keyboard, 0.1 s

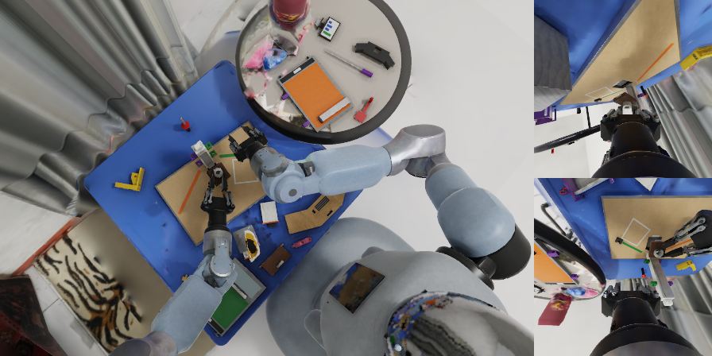R -80 1128 302, -41 71 57, -81 0 -59, 39. L -138 1211 196, -5 39 92, -94 -32 8, 26. Camera 1304, 0 99 15, 100 0 0

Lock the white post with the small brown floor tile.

L> a1 f4 w2 x26
